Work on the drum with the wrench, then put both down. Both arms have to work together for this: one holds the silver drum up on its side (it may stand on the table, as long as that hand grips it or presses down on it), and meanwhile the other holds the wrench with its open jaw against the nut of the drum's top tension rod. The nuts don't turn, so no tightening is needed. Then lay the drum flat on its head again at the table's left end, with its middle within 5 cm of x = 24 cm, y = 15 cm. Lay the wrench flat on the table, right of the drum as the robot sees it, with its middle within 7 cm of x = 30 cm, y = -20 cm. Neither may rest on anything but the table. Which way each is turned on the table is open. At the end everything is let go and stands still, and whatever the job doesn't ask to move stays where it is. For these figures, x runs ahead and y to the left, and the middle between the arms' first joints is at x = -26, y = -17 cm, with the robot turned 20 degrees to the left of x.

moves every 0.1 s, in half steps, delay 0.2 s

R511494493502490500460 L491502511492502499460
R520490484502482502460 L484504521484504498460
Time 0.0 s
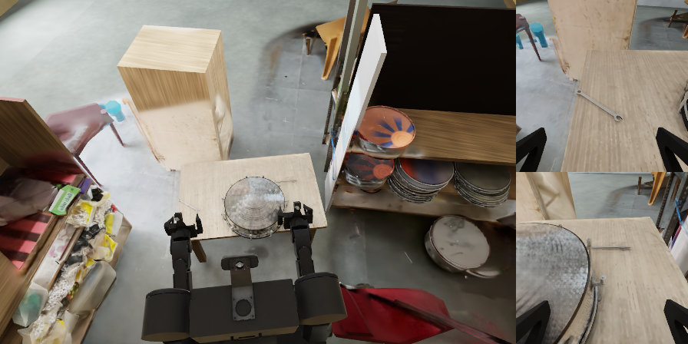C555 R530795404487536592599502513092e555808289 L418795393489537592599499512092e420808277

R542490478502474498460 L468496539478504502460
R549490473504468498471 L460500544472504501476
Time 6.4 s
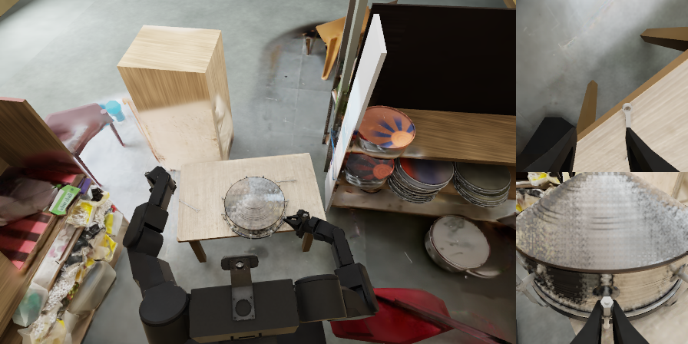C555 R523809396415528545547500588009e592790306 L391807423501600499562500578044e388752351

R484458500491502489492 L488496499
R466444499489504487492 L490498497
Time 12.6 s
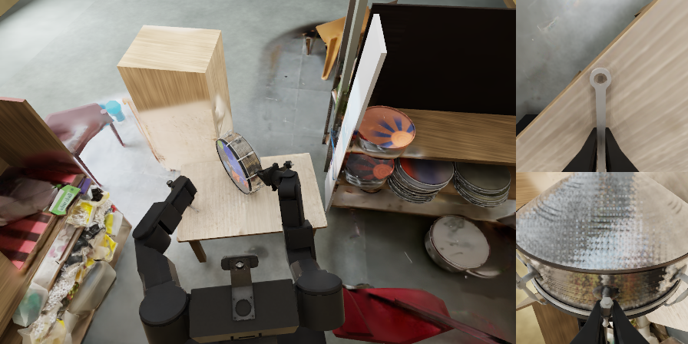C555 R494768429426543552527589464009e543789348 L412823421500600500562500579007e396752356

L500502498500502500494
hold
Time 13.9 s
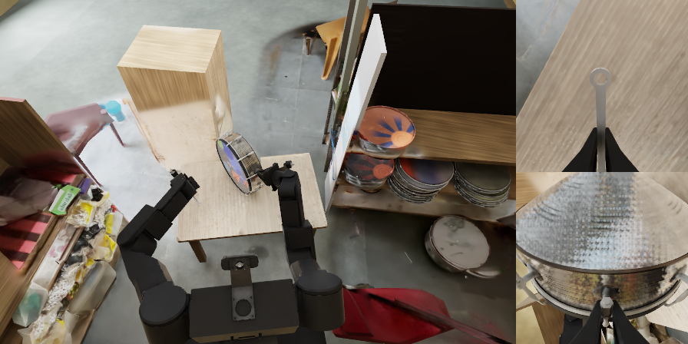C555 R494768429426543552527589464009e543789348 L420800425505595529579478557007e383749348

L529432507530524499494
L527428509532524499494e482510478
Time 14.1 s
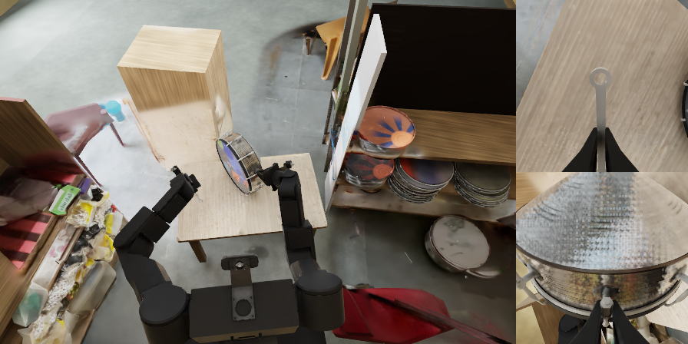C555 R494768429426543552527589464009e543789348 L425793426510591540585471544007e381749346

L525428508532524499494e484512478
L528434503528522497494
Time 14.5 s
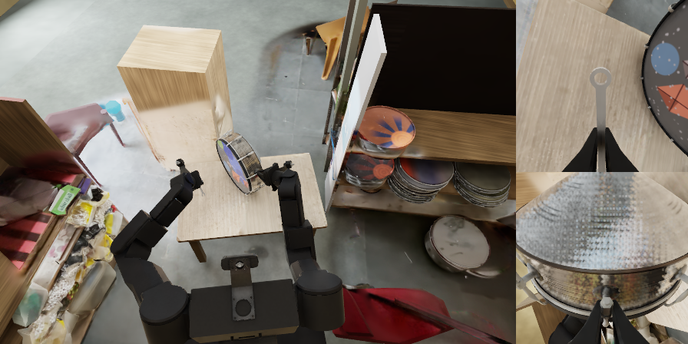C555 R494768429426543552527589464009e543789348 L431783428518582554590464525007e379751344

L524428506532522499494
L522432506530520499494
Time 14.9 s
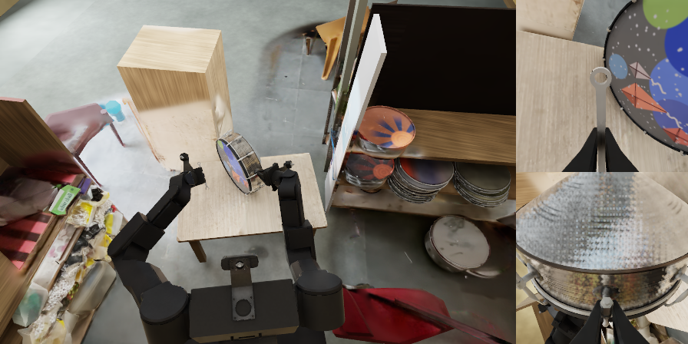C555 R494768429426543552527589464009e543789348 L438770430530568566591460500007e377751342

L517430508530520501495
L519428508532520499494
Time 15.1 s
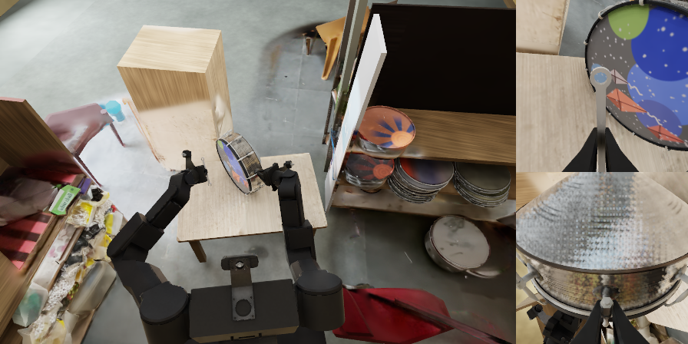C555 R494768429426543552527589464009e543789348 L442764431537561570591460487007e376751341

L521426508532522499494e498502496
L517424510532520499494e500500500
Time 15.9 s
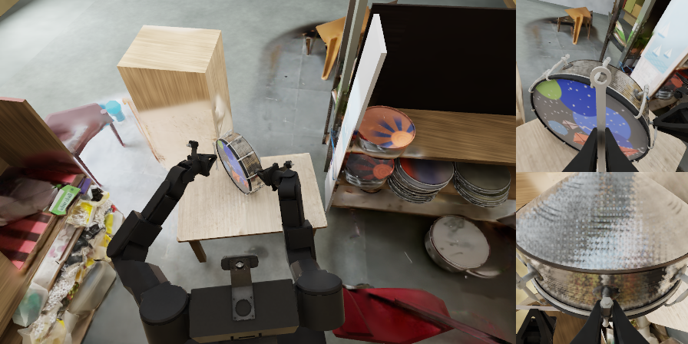C555 R494768429426543552527589464009e543789348 L456739434565526571576475440007e377749343

L526444527528518499494
L529450531528518499494
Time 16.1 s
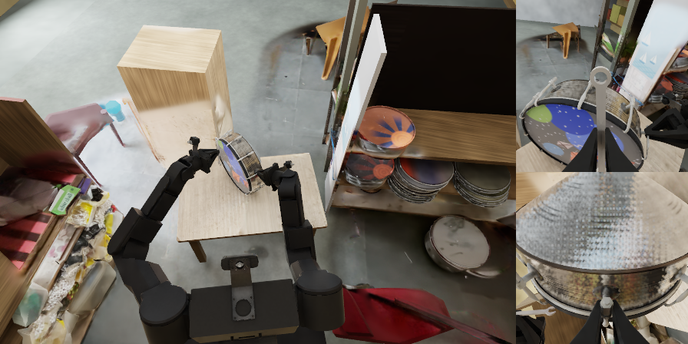C555 R494768429426543552527589464009e543789348 L459733435572518567570481431007e379748345

L523466532524514500494e531488531
L515478528516510500494e526492525
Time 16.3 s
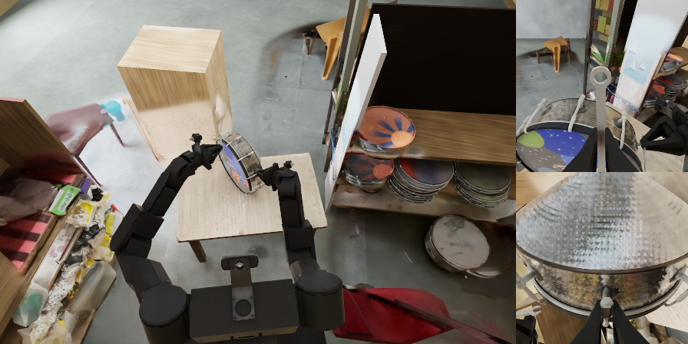C555 R494768429426543552527589464009e543789348 L463729437577511563564488424007e382747348

L510482523512506497494
L504478520512504501494
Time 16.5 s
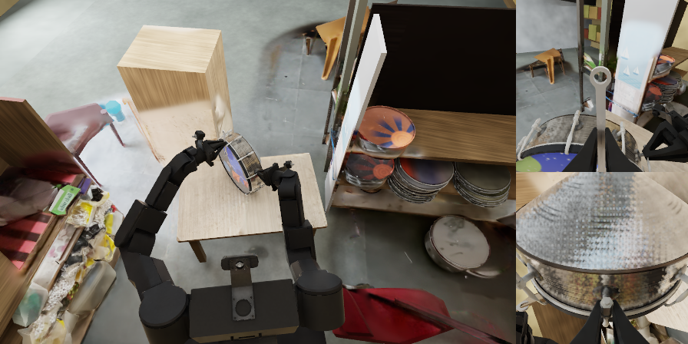C555 R494768429426543552527589464009e543789348 L466729439580508560560491421007e384746350

L505476515510504501494
L507478513510504501495
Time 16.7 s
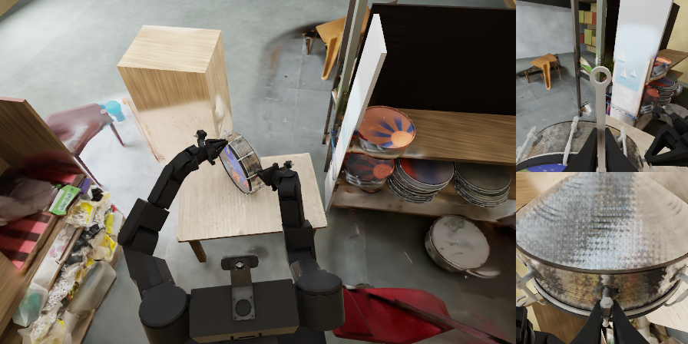C555 R494768429426543552527589464009e543789348 L466727440581505558559494419007e386746352

L509484511510504501494
L509484513510502501494
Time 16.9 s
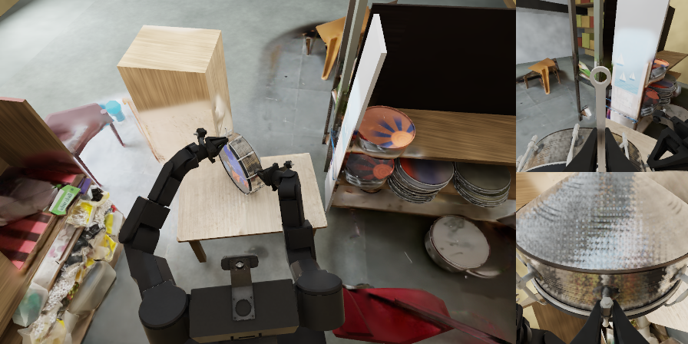C555 R494768429426543552527589464009e543789348 L467726441582504557557495418007e386745352

L509482511508504501494
L505486507506502503494
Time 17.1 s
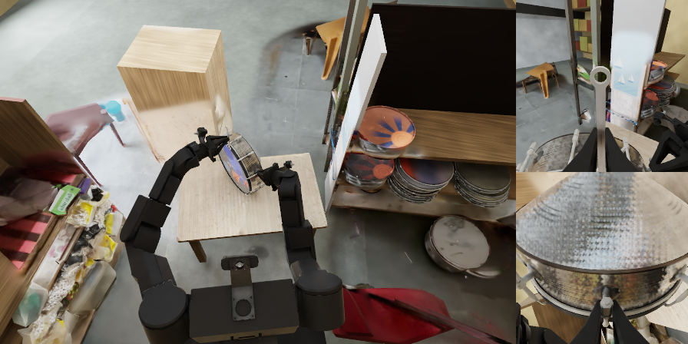C555 R494768429426543552527589464009e543789348 L468726442583501556556498417007e387745353

L499488506
L500492502
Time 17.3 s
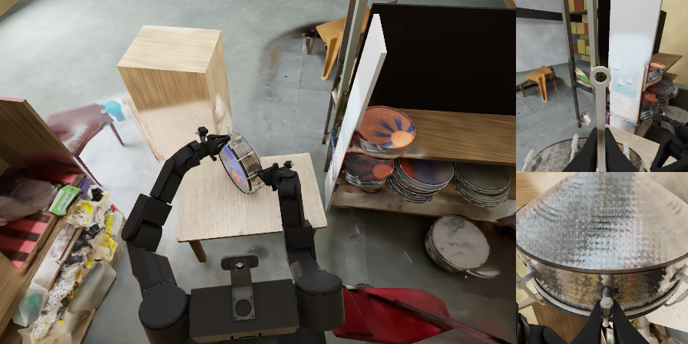C555 R494768429426543552527589464009e543789348 L468725443583501555555499417007e388744354

L500492502
L500492502
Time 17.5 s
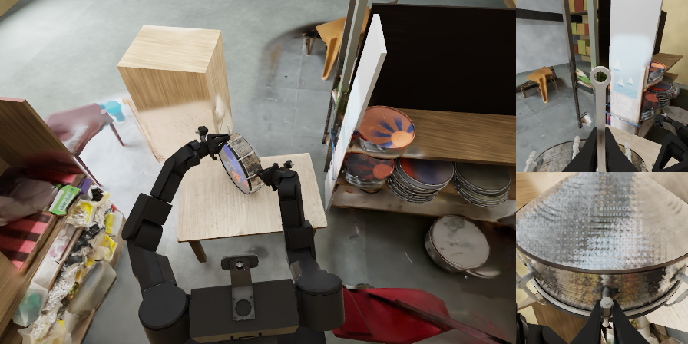C555 R494768429426543552527589464009e543789348 L468725443583501555555499417007e388744354

L498492502
L498496500
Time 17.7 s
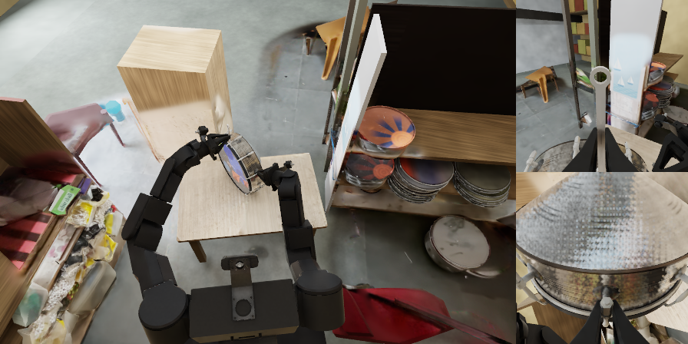C555 R494768429426543552527589464009e543789348 L468724443583501555555500417007e388743354

hold
hold
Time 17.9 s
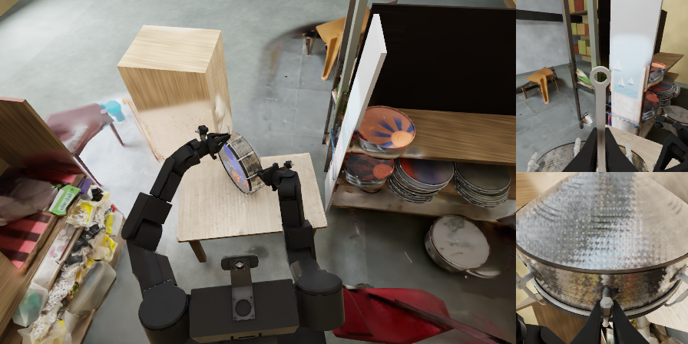C555 R494768429426543552527589464009e543789348 L469724443583501555555500417007e388743355

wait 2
L509498515
L515498528
L524498546
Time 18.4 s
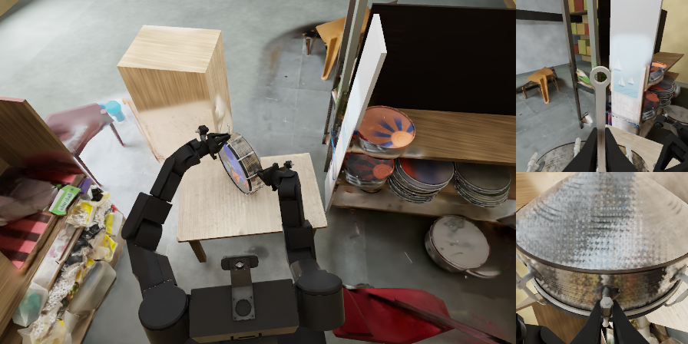C555 R494768429426543552527589464009e543789348 L469724444583501556556501417007e390742356

L529502551
L527506557
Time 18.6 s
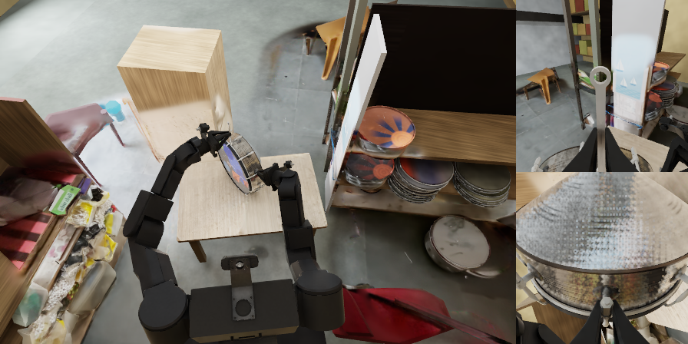C555 R494768429426543552527589464009e543789348 L471723447583500555555502417007e392740358

L521506552
L512506539
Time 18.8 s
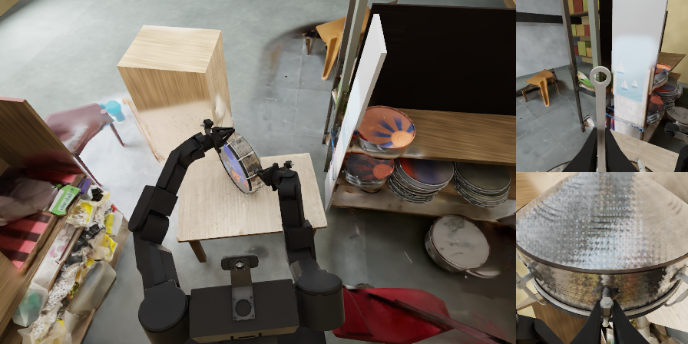C555 R494768429426543552527589464009e543789348 L474723453584500555555501416007e398736362

L507516529
L506524523
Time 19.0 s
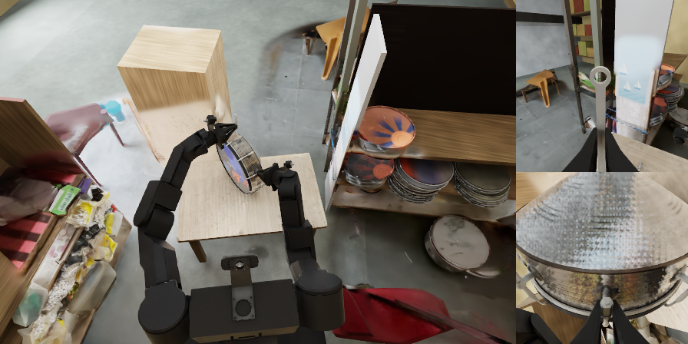C555 R494768429426543552527589464009e543789348 L476723456583500555555501417007e401734364

L508526521
L511518515
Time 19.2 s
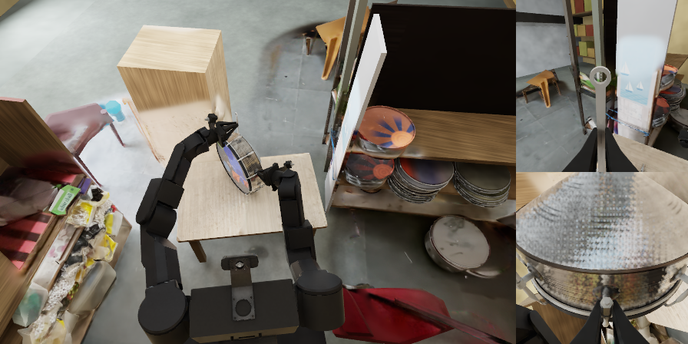C555 R494768429426543552527589464009e543789348 L476725459583500556556501417007e403734365

L507508509
L506508503
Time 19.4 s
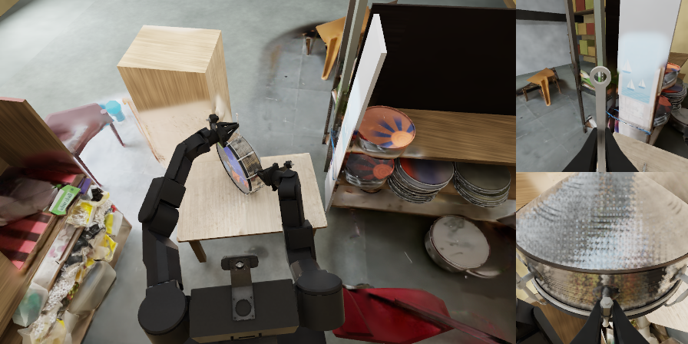C555 R494768429426543552527589464009e543789348 L476727460583501556556500417007e405733365

L504512500
L504518500
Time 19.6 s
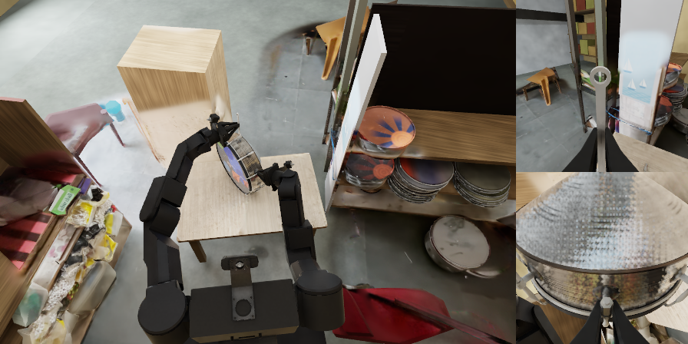C555 R494768429426543552527589464009e543789348 L476727460583501556556501417007e405733365

L504522500
L504522498
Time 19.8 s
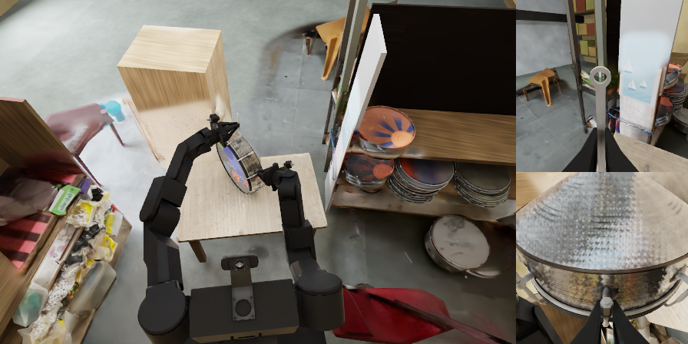C555 R494768429426543552527589464009e543789348 L476727460583500556556501417007e405733366

L506518499
L506516499
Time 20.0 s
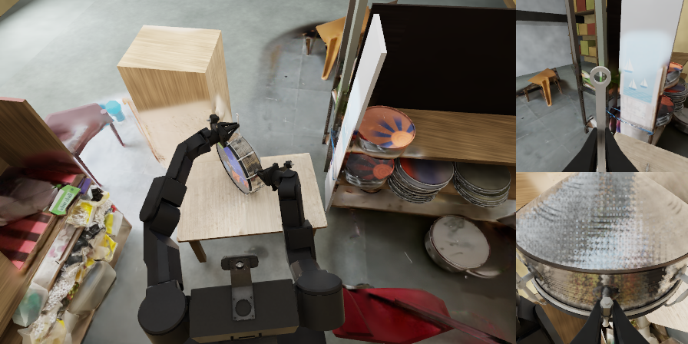C555 R494768429426543552527589464009e543789348 L476728460583500556556502417007e405733366

L506516499
L506516499
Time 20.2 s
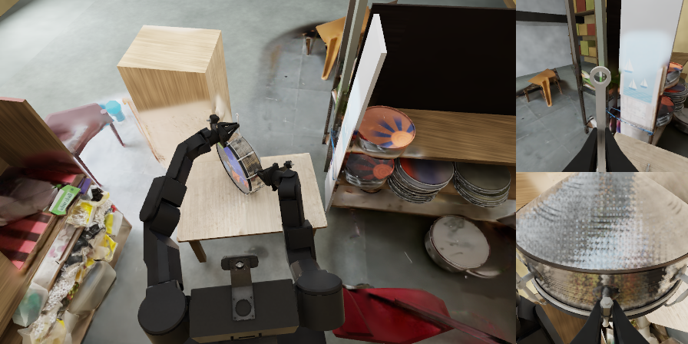C555 R494768429426543552527589464009e543789348 L476728460583500556556502417007e405733366

L506516499
L506516499
L506514499
L502508498
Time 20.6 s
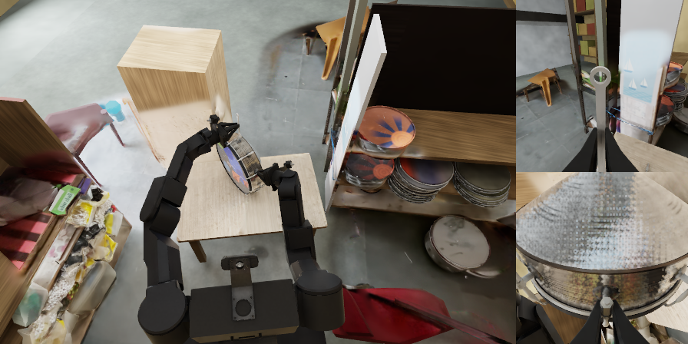C555 R494768429426543552527589464009e543789348 L477729460583500556556501417007e405734366

hold
hold
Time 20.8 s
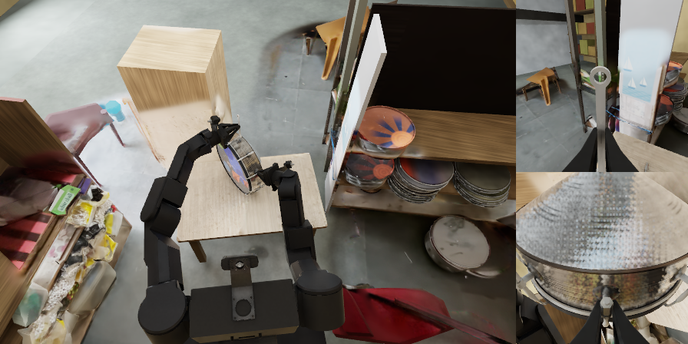C555 R494768429426543552527589464009e543789348 L477729460583500556556501417007e405734366

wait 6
L500504500
L500504500
L500506500
L500508500
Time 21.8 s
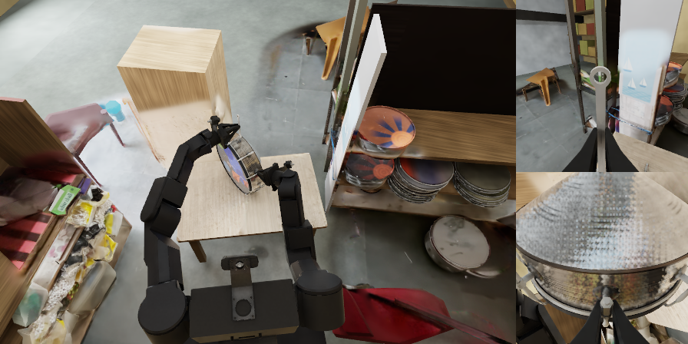C555 R494768429426543552527589464009e543789348 L477729460583500556556500417007e405734366

L500508500
L500508500
L500508500
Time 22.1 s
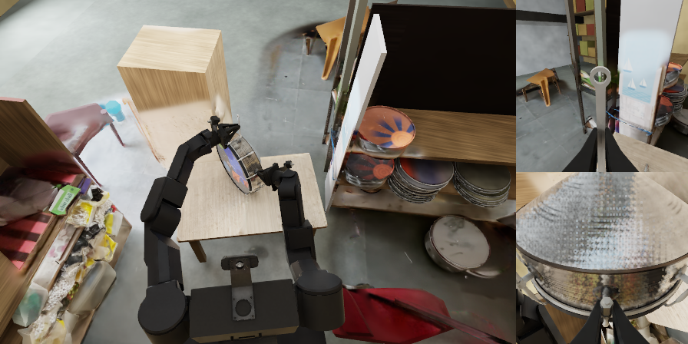C555 R494768429426543552527589464009e543789348 L477729460583500556556501417007e405734366

L500506500
L500506500
L500506500
L500506500
L500506500
L500506500
L500506500
L500504500
L500504500
L500506500
L500504500
L500480500
L500458500
R491496493507496493492 L515452487505508515494
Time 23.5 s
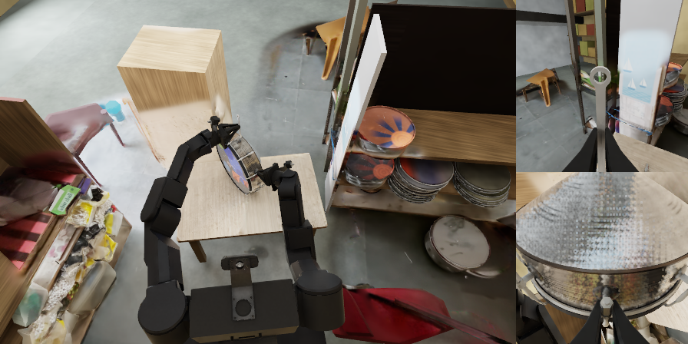C555 R494768429426543552527589464009e543789348 L477729460583500556556500417007e405734366

R481492488511492487492 L529448475512512525494
R466484479518486478492 L537458467515514532494
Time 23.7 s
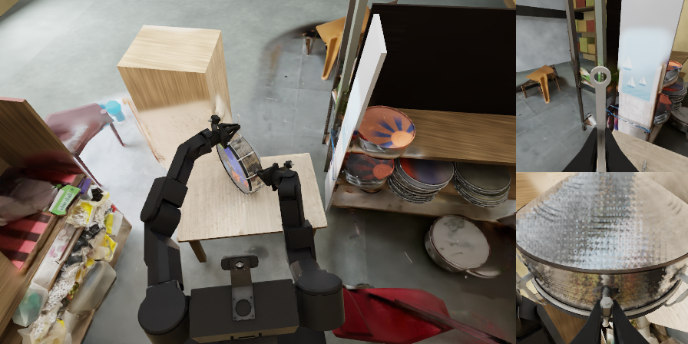C555 R494768429427544552528589465009e543789348 L478729459584505554554501416007e405733366

R460480474521482472491 L542464462517518532494
R459486470521482470491 L540464464517516532494
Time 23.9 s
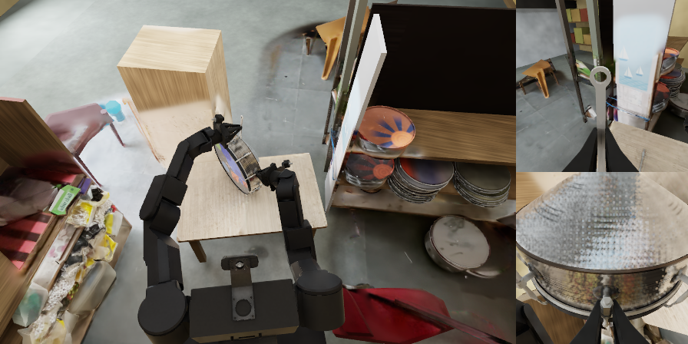C555 R491767427428546552536589471009e544789349 L481730456585515551550509414007e406730366

R462486472523482472491 L537462467517514532494
R461490470523482472492 L542466462517518532494
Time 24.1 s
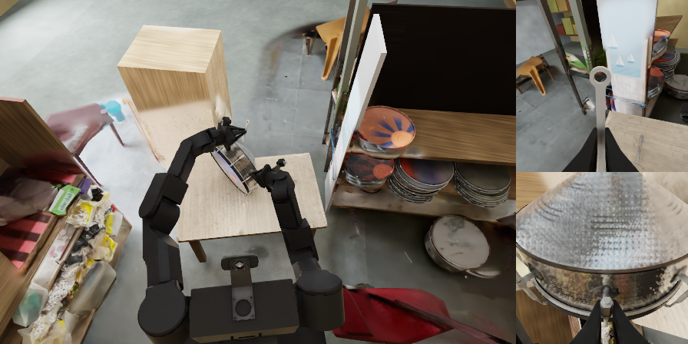C555 R486766424429550550546586480009e546787350 L485731453585524547544518412007e406727367

R459490468523482472492 L544470462515518532494
R459492466523480472492 L548480462515518532494
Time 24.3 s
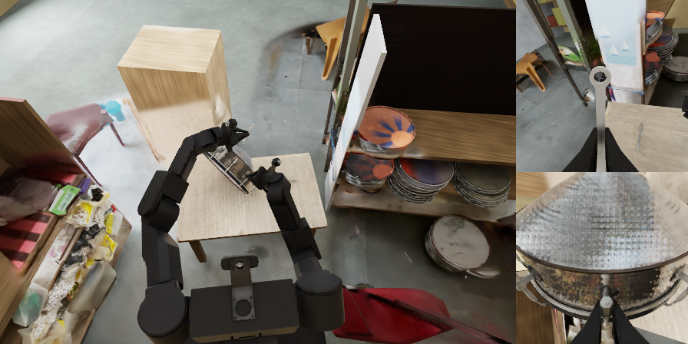C555 R483766421432553550556582489009e548786351 L487732450584533543536526410007e407724367

R461496466523480474492 L550488459517518532494
R463498466523482474492 L548500458517518532494e521480508
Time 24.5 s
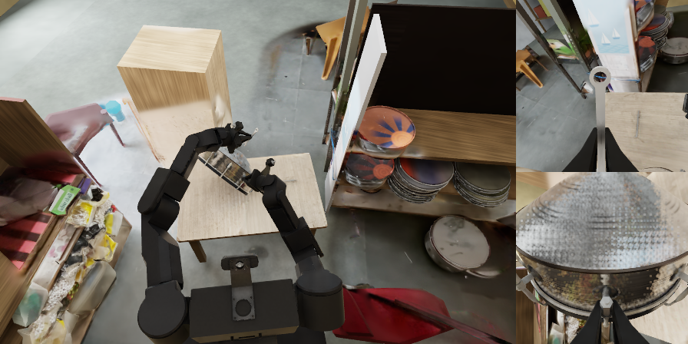C555 R479766418434556550564577499009e549785353 L491734447581543540528533410007e408722368

R461500464523480474492 L548508456515520532495
R465504466522480476492 L550512461511518527494
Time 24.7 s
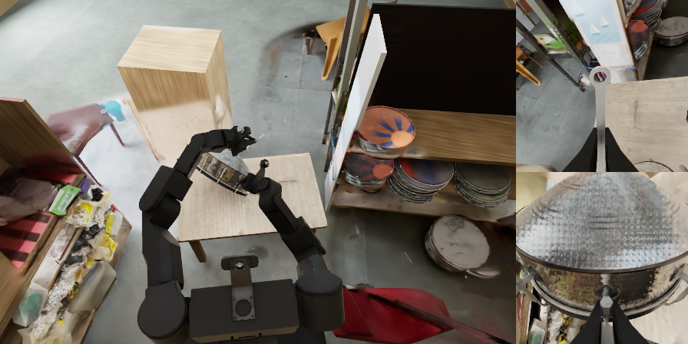C555 R475768414437559551573568511009e551783354 L495739442575554537516540410007e410721369

R471506471522482480492 L546524462513516529494
R478504478517488486492 L535508473510512519494
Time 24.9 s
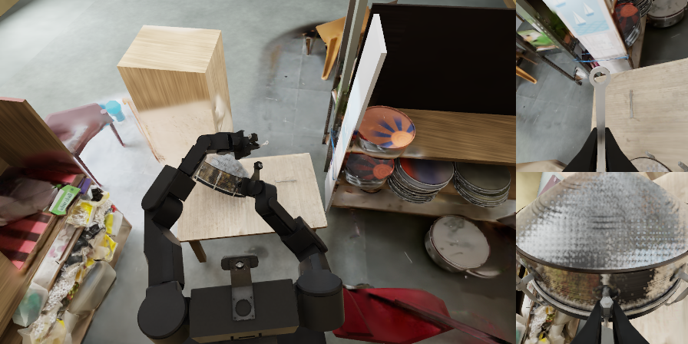C555 R473769412439561551577562518009e552782355 L498743440572560535508543410007e412721369

R489498489509494495492 L524486484508510505494
R496492496 L511474495506504499494
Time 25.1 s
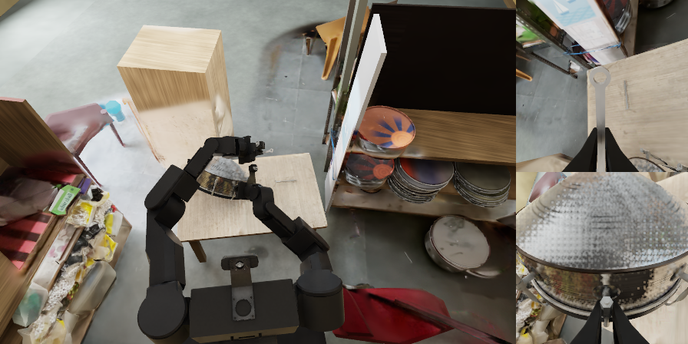C555 R471771410440561552579555525009e553781355 L501748437568565534501545411007e414720370

R498490498 L504470498
R498490498 L506468499
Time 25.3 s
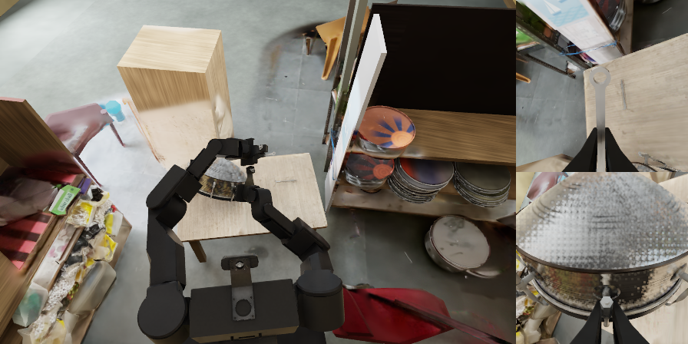C555 R470771410441561552580555527009e553781355 L502748436568565534500546411007e415720370

R498490498 L504468500
R498490498 L502468500
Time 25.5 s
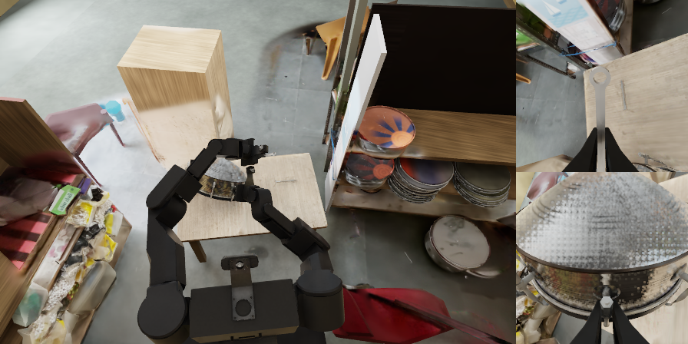C555 R470771410441561552580555527009e553781355 L502748436568565534499546411007e415720370

R498490498 L502474500
R498492498 L502478500
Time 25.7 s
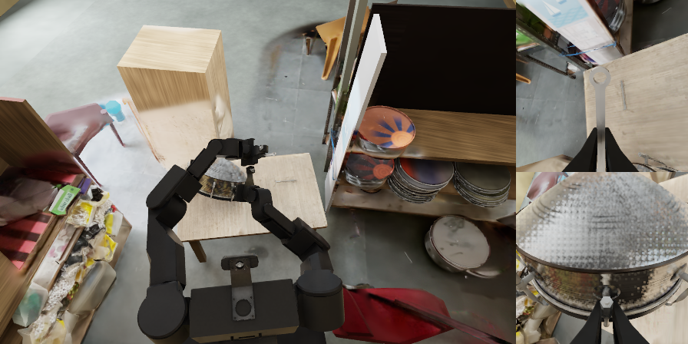C555 R470771410441561552579555527009e553781355 L502748436568565534499547412007e415720370

R498492500 L500488502
R498492500 L500494502
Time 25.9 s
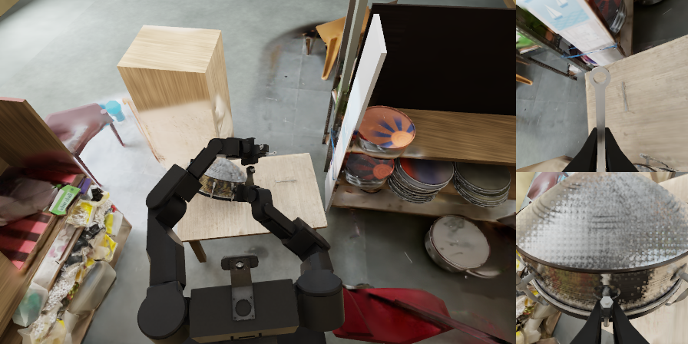C555 R470771409440561552579555527009e553781355 L503746436568565534499548412007e415719370

R498492500
R498492500
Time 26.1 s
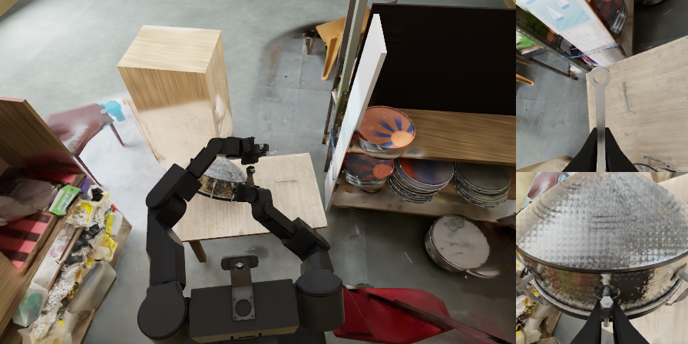C555 R470771409440561552579555527009e553781355 L503745436568564534499548412007e415719370

R498492502
R498494502
R498494502
